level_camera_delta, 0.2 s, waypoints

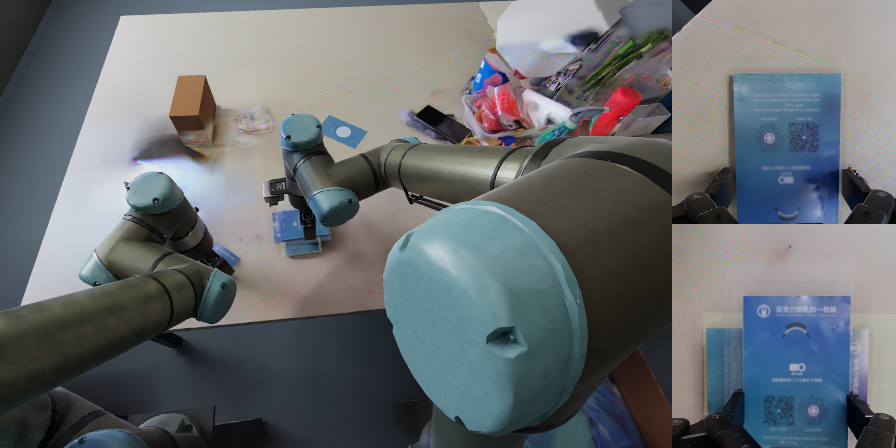R -57 737 404, -3 100 -1, -16 1 99, 79. L -279 757 296, 1 100 0, -83 1 56, 87. Camera 760, 2 88 48, 100 -2 0

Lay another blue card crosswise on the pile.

R500502500500500500508 L501500501500500500491
